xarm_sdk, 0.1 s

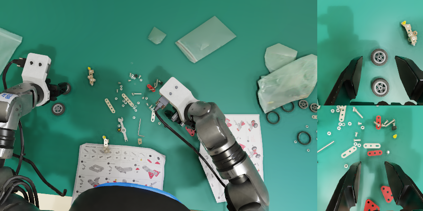R 308 -12 38, 30 48 -82, 84 -54 -1, 35. L 321 301 56, 56 -3 -83, -5 -100 1, 49. Camera 107 -7 723, 28 4 -96, 15 -99 0
right.set_servo_cartesian([308.4, -12.4, 37.8, -179.1, -34.5, 56.6])
right.set_gripper_position(365)
left.set_servo_cartesian([321.2, 300.9, 55.8, 179.4, -34.1, -2.4])
left.set_gripper_position(508)

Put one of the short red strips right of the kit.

right.set_servo_cartesian([310.1, -12.0, 39.5, -179.4, -34.7, 56.7])
right.set_gripper_position(363)
left.set_servo_cartesian([321.2, 301.0, 55.9, 179.5, -34.2, -2.5])
